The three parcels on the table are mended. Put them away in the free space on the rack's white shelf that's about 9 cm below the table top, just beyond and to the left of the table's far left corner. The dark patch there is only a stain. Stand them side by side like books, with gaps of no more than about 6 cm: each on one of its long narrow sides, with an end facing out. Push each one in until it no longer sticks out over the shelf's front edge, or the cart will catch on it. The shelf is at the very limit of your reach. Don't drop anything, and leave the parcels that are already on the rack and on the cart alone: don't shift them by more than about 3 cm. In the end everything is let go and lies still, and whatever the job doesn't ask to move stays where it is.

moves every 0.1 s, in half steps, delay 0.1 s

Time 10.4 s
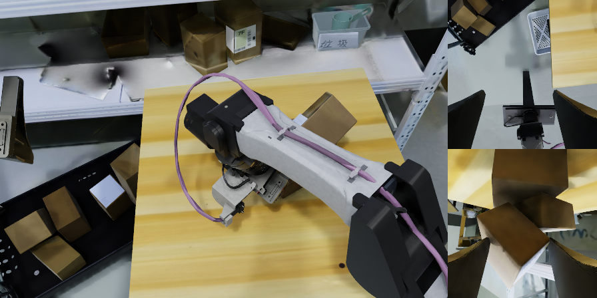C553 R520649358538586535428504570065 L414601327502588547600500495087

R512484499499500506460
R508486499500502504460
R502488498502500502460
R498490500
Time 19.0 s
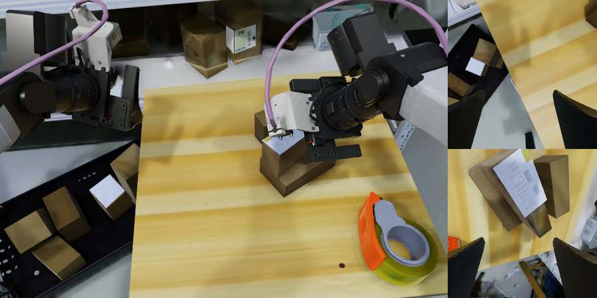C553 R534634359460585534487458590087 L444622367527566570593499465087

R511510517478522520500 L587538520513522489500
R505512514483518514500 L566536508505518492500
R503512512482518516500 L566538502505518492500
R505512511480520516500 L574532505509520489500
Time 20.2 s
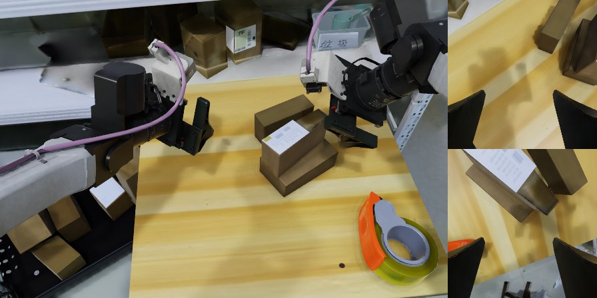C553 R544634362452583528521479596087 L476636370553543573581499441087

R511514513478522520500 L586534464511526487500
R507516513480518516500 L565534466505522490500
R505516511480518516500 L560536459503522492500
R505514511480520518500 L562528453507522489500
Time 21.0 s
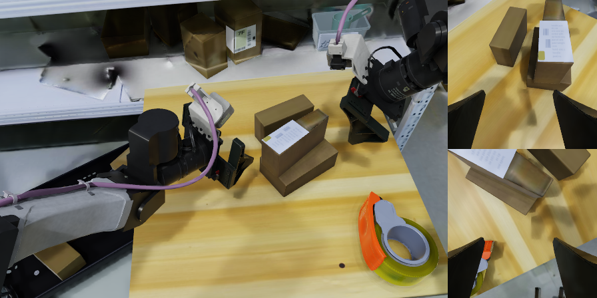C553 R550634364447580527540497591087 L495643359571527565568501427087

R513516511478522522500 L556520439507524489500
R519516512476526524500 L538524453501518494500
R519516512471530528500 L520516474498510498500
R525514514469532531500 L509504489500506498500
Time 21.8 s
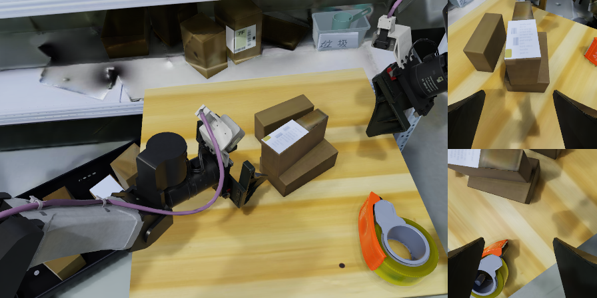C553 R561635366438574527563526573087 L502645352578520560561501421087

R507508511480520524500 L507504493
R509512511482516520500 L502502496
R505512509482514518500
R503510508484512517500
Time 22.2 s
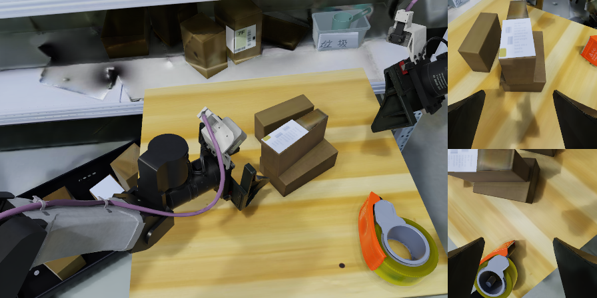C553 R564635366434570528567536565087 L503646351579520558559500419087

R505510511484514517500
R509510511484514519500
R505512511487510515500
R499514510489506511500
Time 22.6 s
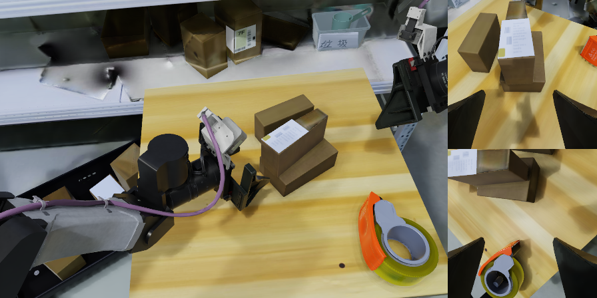C553 R566634366432568529568543559087 L503646351579520558559500419087

R493512509493504509500
R491512509495502508500
R491514507495502508500
R493514507495500506500
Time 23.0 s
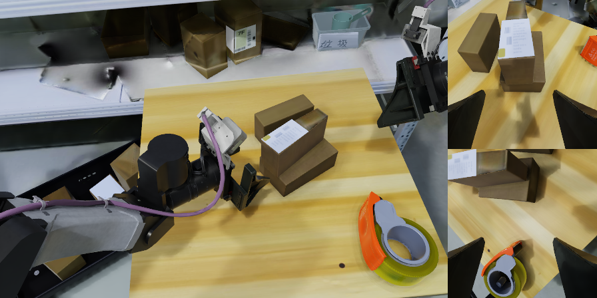C553 R566634367432567529569545557087 L503646351579520558559500419087

R493514505493500505500
R495512506
R496504502
R498494502
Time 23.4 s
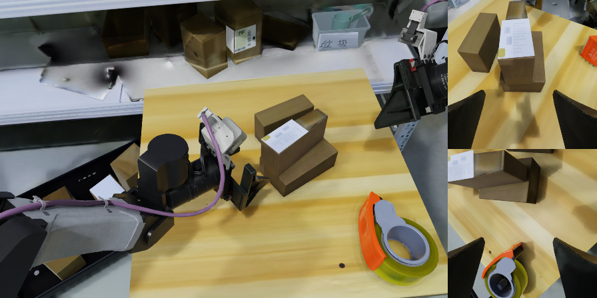C553 R565637367430566527568548556087 L503646351579520558559500419087

R498492500
R498494500
hold
hold
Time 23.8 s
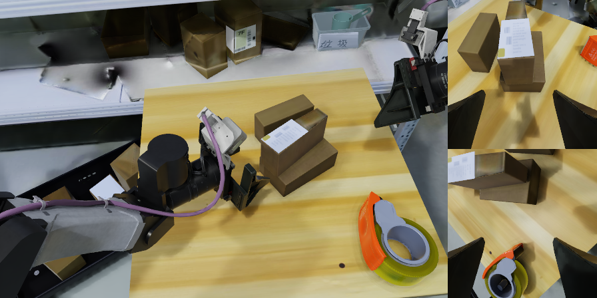C553 R565636367430566527567548556087 L503646351579520558559500419087

L516510518500498500500
L535522533500496500500
L548520545
L554494549504496496500
L546472546509494495500
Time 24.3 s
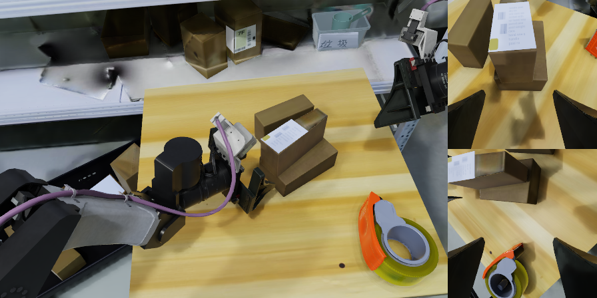C553 R565636367430566527567549556087 L508654354579524557559499419087

L540470544509494495500
L535476537506494497500
L529480533504496498500
L526482528
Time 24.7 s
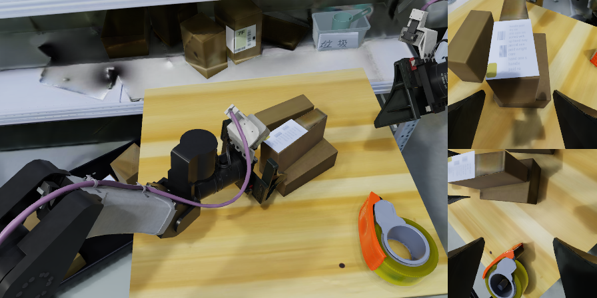C553 R565636367430566527567549556087 L513654359579522558559499420087

L524478526504496496500
L520478522504496496500
L520480522504496498500
L522478524504496498500
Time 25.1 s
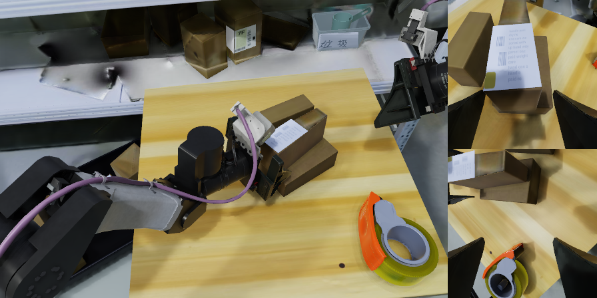C553 R565636367430566527567549556087 L515654360578522558559499420087

L522478524504496496500
L518478520504496496500
L514480517504496498500
L513476515506496499500
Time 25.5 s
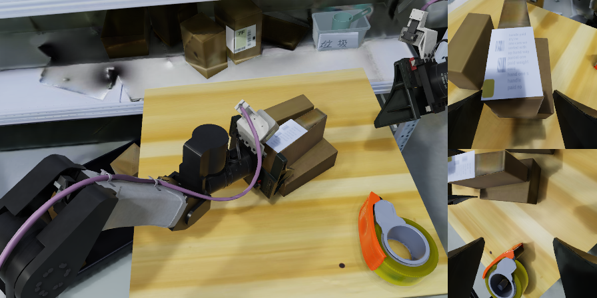C553 R565636367430566527567549556087 L516655361578523558560499420087

L511474515506498497500
L511476515504498496460
L511476515504498496460
L507480513504498498460
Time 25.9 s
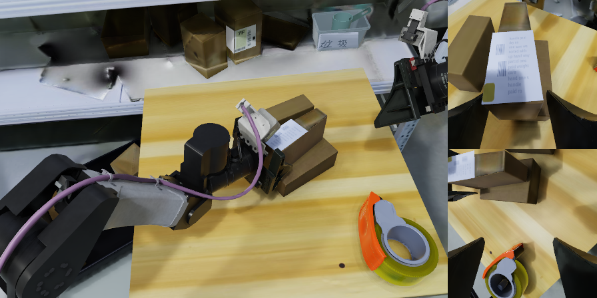C553 R565636367430566527567549556087 L517653362578521558560499420059

L503490506502498500460
L504494504502498500460
L504494502502500498460
L502496502502500500460
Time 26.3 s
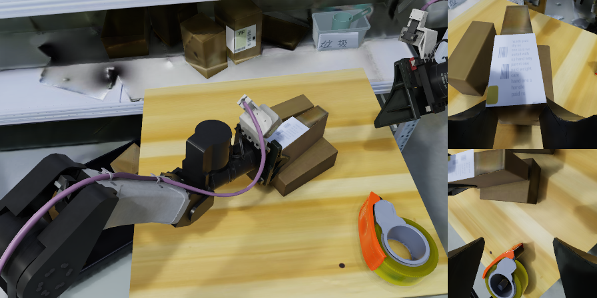C553 R565636367430566527567549556087 L518652363578521559561500421044

hold
L500496500
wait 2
L498462504
L495428506
L477410528504494496490
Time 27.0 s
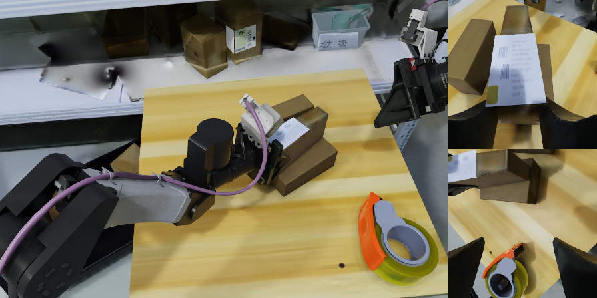C553 R565636367430566527567549556087 L518652363577525559561499421044

L460404547509488493490
L446408563511484493490
L451426554509486495490
L447434551507486495490
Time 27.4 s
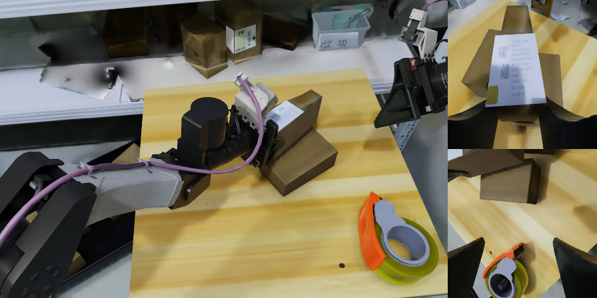C553 R565636367430566527567549556087 L512645371573524563566499425044

L443434551509486495490
L432430562509484495490
L443432551509486495490
L441438549509486495490
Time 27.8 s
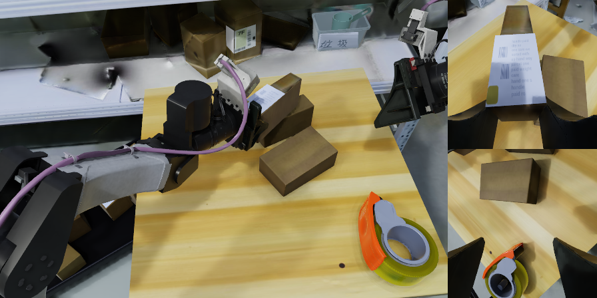C553 R565636367430566527568548556087 L504641380568524569572499430044

L438446547509486495490
L427450556508484497490
L436456546506488497490
L438466543506488497490
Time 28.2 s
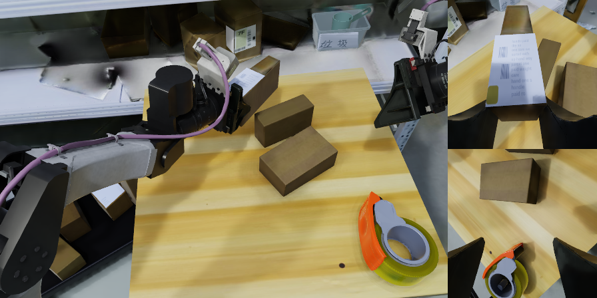C553 R565636367430566527568548556087 L496638386563523574576499435044

L434480542504488498490
L425490547502484498490
L436492540502488498490
L436506538500488500490
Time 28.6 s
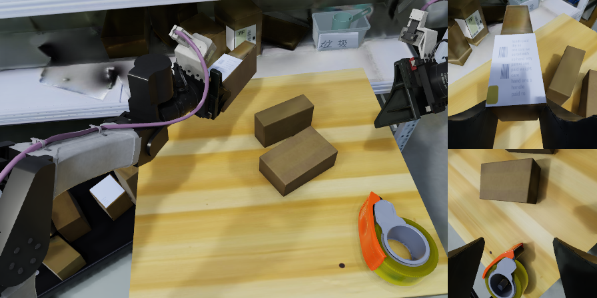C553 R565636367430566527568548556087 L486635393557521579581500442044

L432518540500488500490
L422520545500486500490
L434514536500488500490
L435508534502488500490
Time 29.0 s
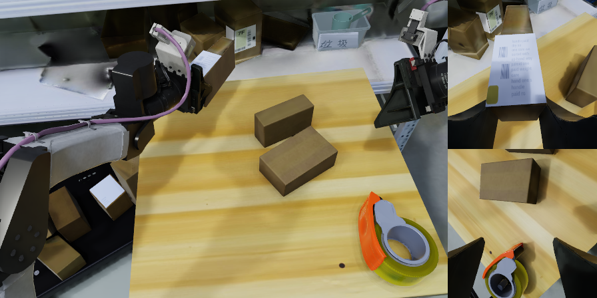C553 R565636367430566527568548556087 L474639400550522584586500449044

L432504536504488498490
L420510541504486498490
L429512534502488500490
L429514528500488500490
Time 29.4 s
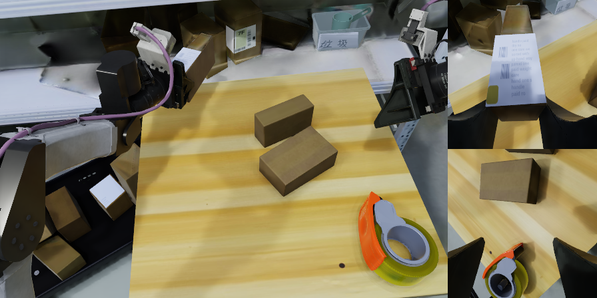C553 R565636367430566527568548556087 L465641405544521587589500455044

L429510528502488500490
L419510533502486500490
L429510528502488500490
L428512524502488500490
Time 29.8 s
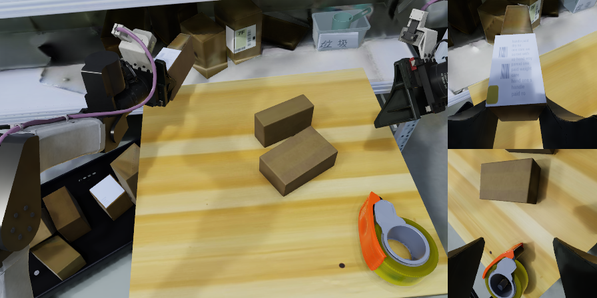C553 R565636367430566527568548556087 L454643409538522590592500462044

L426512523502488500490
L413512526502486500490
L426510521502488500490
L424510517502488500490
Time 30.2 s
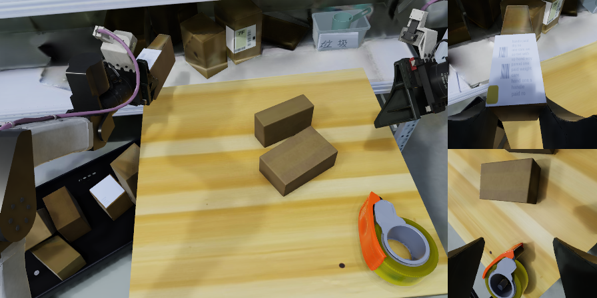C553 R565636367430566527568548556087 L442646412531522593595500469044

L424512517504490500490
L412514518504488500490
L424514513502490500490
L427516511500490500490
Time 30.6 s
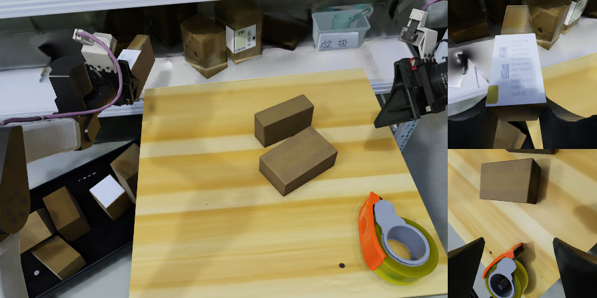C553 R565636367430566527568548556087 L430648415523522595597500476044

L429516512502490500490
L419518511502488500490
L429518508502490500490
L427522505502490500490
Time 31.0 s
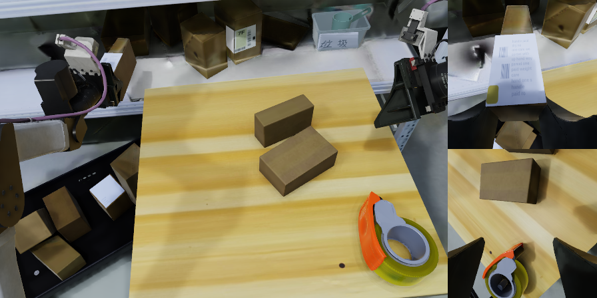C553 R565636367430566527568548556087 L417652417515522596599500484044

L425524505502490500490
L417530505502488500490
L430526502500492500490
L432530500500492500490
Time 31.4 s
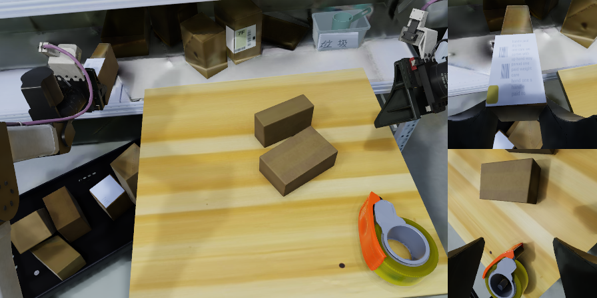C553 R565636367430566527568548556087 L407656417510522597600500490044

L430532500502492500490
L424538499502490500490
L436536496500492500490
L436538492500492500490
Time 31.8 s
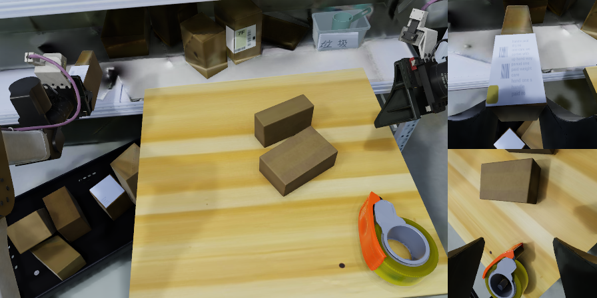C553 R565636367430566527568548556087 L395663417502522597600500498044

L434538492502492500490
L427544489502490500490
L437540488500492500490
L442544503500494500490
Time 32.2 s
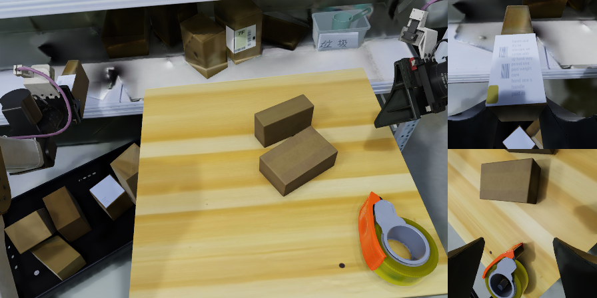C553 R565636367430566527568548556087 L385670416496522597600500504044

L444542519502494500490
L446544523502494500490
L455540514
L468530519
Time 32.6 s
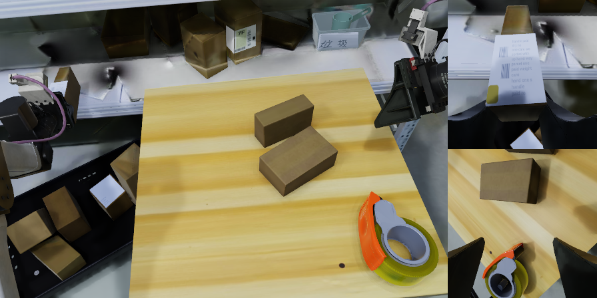C553 R565636367430566527568548556087 L378677419493521597600500507044

L480518526
L487514529
L490516523
L492520517
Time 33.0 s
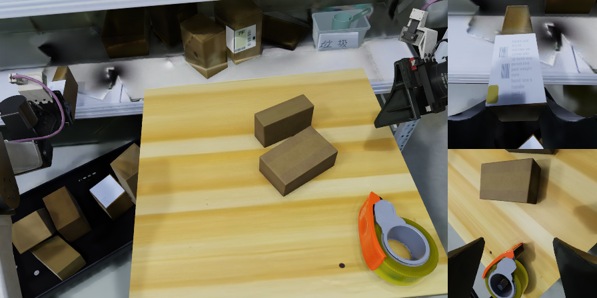C553 R565636367430566527568548556087 L375678424492520598600500508044

L495520514
L495520512
L495518512
L495516514
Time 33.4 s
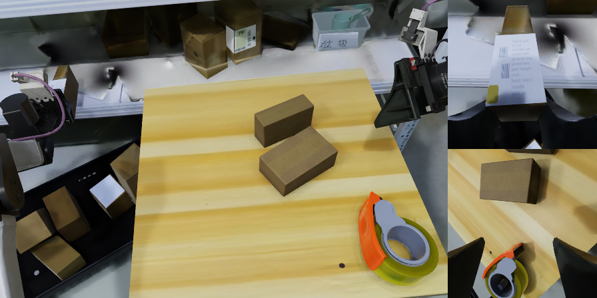C553 R565636367430566527568548556087 L375679427492520598600500508044

L497516510
L498512504
L500512500
L500510500
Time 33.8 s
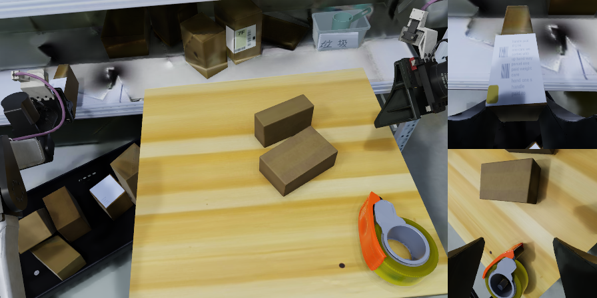C553 R565636367430566527568548556087 L374680428492520598600500508044

L500510498
L500512498
L500512498
L500510498
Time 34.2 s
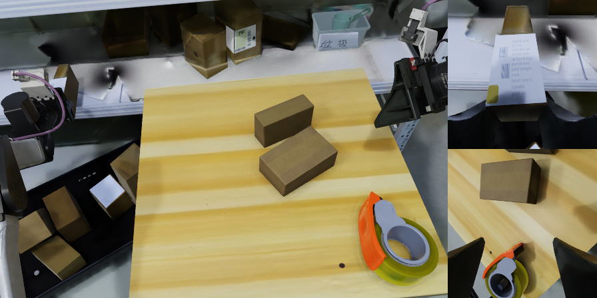C553 R565636367430566527568548556087 L374681428492521598600500508044

L500504498
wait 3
L499498506
L499500512
L499502514
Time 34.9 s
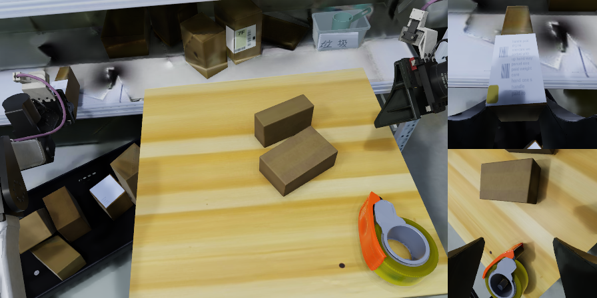C553 R565636367430566527568548556087 L374682429492521597600500508044

L501508514
L501512514
L503510512
L503508514
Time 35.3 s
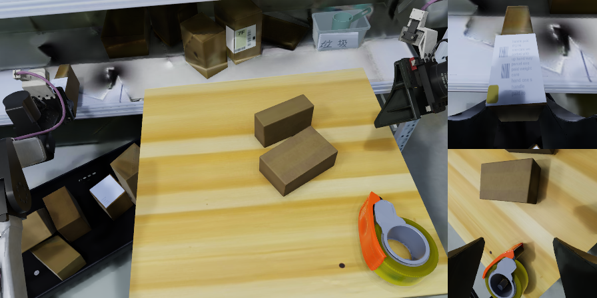C553 R565636367430566527568548556087 L373683431492521597600500508044

L503506516
L505506514
L505508514500502500490
L505510516
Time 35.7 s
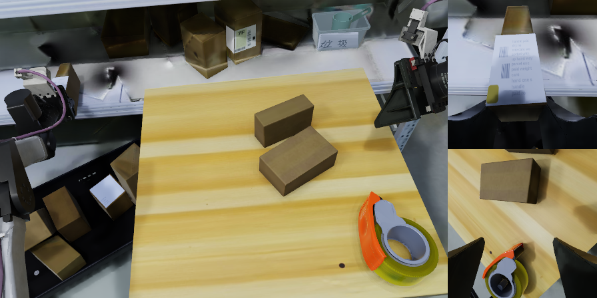C553 R565636367430566527568548556087 L373683433493521597600500508044

L505508514
L505508514
L505506516
L505506514
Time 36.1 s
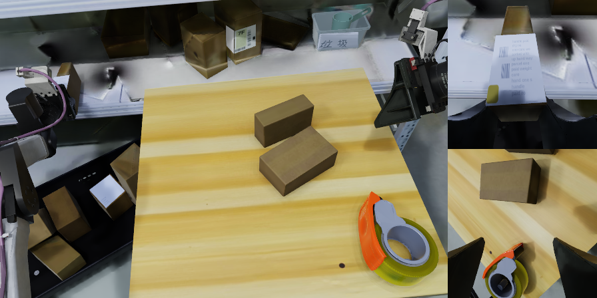C553 R565636367430566527568548556087 L372684436493521597600500507044

L507508515
L507508517500502500490
L507508515
L505508514
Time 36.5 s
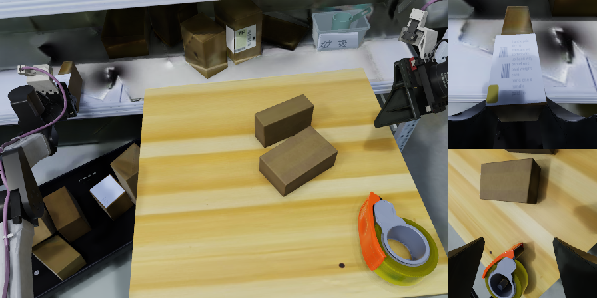C553 R565636367430566527568548556087 L372685438493521597600500507044

L505510514
L505508512
L505514509
L507516507
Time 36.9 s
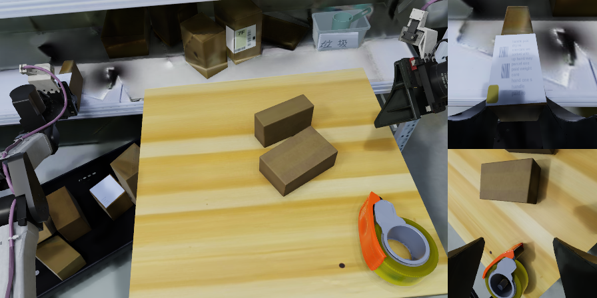C553 R565636367430566527568548556087 L372686440493521597600500507044

L506516505
L508518503
L506518501
L506516501
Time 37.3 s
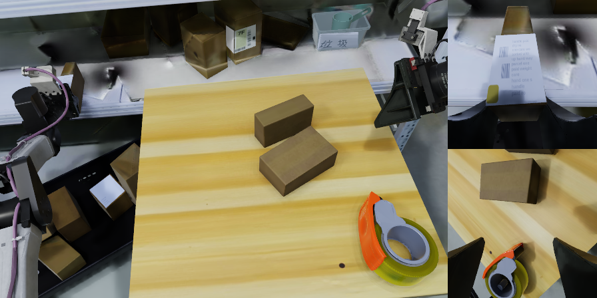C553 R565636367430566527568548556087 L372689440493521597600500507044

L506518503
L506524501
L506526501
L508530499
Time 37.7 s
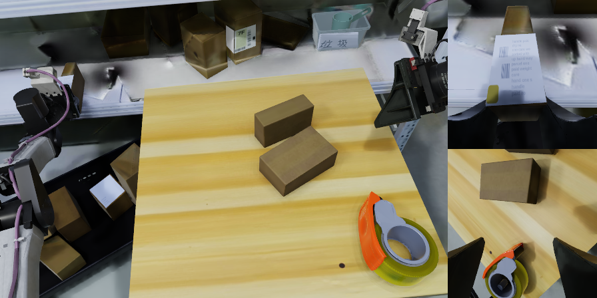C553 R565636367430566527568548556087 L372689441493520598600500507044

L508534497
L509536495
L509542495
L509548495
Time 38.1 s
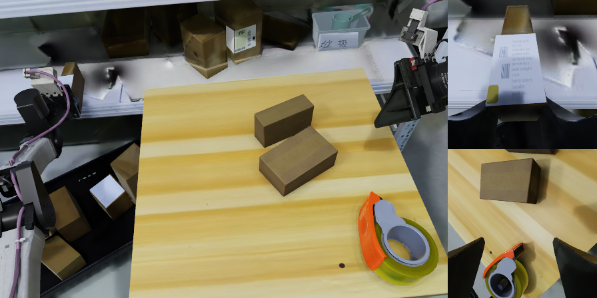C553 R565636367430566527568548556087 L372689441493519598600500507044

L509550493
L509556491494502497490
L500500500500500500490
hold
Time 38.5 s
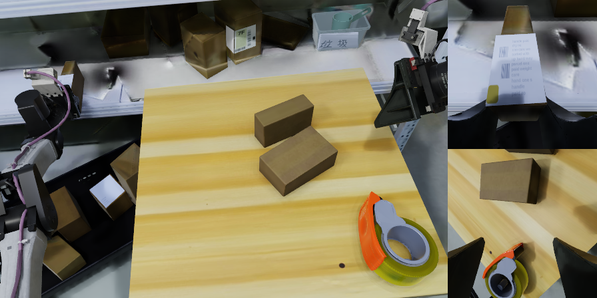C553 R565636367430566527568548556087 L372689442493517598600501507044

hold
hold
L500504498498500500530
L500504498498500500530
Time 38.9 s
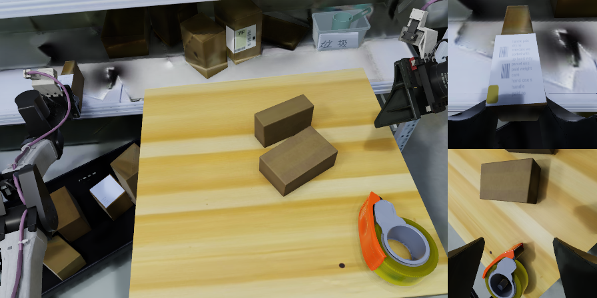C553 R565636367430566527568548556087 L372689442493517598600501507047

L502504498498500500526
hold
hold
hold
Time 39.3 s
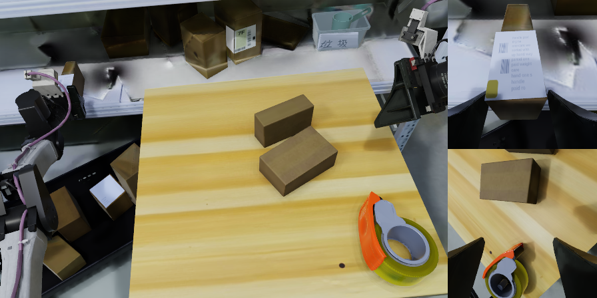C553 R565636367430566527568548556087 L372690442493518598600501507073

L500492502
L502490474
L503490446
L501478440504498500491
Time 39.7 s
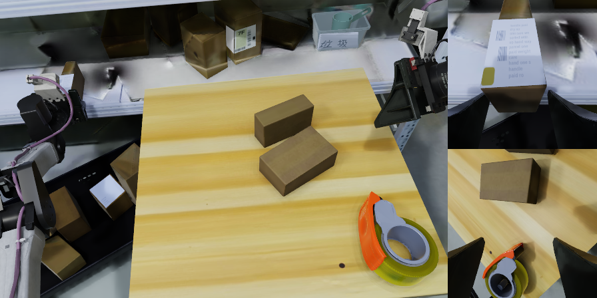C553 R565636367430566527568548556087 L373695436493520598600500507073

L496456453510496501491
L490446473514494501477
L485450485514490501482
L483456488516488501473
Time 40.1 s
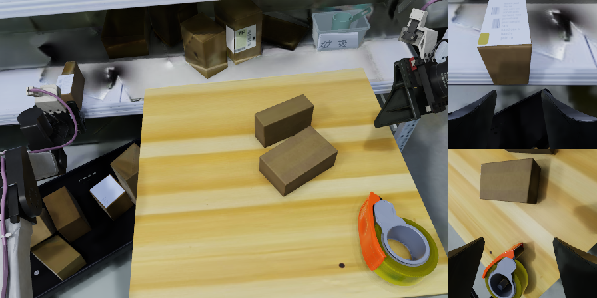C553 R565636367430566527568548556087 L375693430493517598600501507052

L483456490516486499483
L486460503514486499480
L487456515514488499489
L485456535512490501494
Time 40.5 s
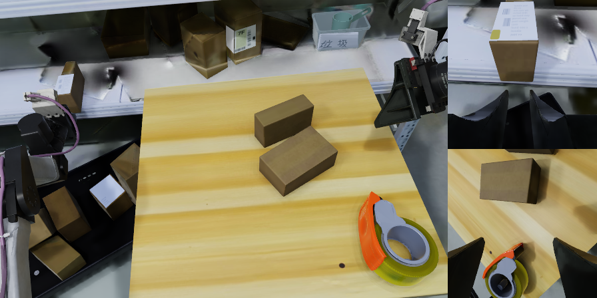C553 R565636367430566527568548556087 L374692428487513598599501513023

L489458553512494501500
L494464548512498501500
L499500538
L499534530
